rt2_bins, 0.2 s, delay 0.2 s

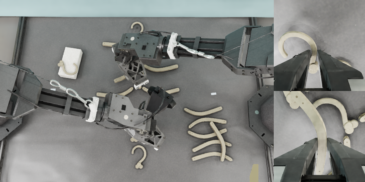R 133 17 44, 0 -2 -100, -85 -52 2, 11. L -59 -14 33, 1 4 -100, -56 -83 -4, 7. Camera -154 -12 818, 28 1 -96, 2 -100 0

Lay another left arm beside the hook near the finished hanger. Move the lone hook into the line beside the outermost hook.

0 130 139 122 128 128 100 255 127 128 124 128 127 128 255
